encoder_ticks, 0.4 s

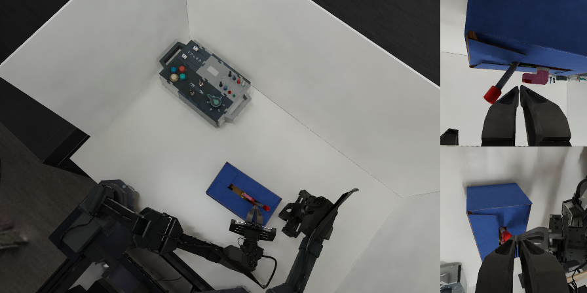R joints 5 13 6 16 88 88, 341 -195 215, -33 26 -91, -94 -14 30, 0. L joints -73 42 -15 56 82 63, 309 -121 160, 75 36 -56, -43 90 0, 0. Camera 205 -39 1269, 17 13 -98, 64 -77 1
2108,2200,2117,2232,3051,3050,0,1216,2525,1872,2683,2981,2759,0

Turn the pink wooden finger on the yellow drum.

2108,2200,2117,2232,3051,3050,0,1246,2492,1962,2701,2934,2727,0
